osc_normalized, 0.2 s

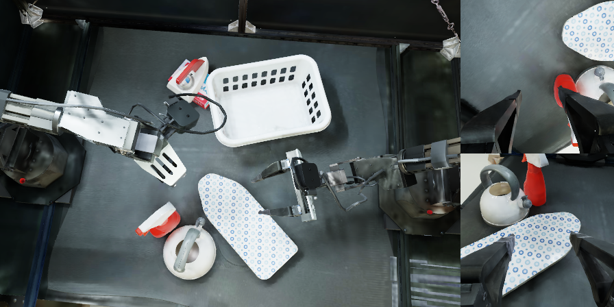R -58 -71 121, -24 91 -34, 97 26 0, 61. L -15 144 179, 10 -8 -99, -64 -77 0, 42. Camera -211 -6 956, 28 1 -96, 8 -100 1

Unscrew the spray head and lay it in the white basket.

[0.000, 0.000, 0.000, 0.000, 0.000, 0.000, -1.00, -0.116, 0.002, 0.007, 0.017, 0.025, -0.013, -0.37]
